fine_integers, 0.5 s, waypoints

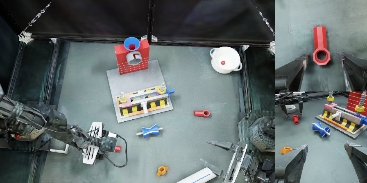R -84 -209 138, 42 89 -17, 91 -42 3, 59. L -70 149 16, -6 -47 -88, -99 13 -1, 47. Camera -180 24 943, 36 2 -93, 5 -100 0
-8445,-20868,13787,-16646,-10932,-14398,5856,-6954,14856,1621,18007,-20579,4654,4718

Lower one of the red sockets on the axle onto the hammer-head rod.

-8465,-20852,13784,-16652,-10912,-14372,5998,-6955,14857,1718,18059,-20512,4637,0
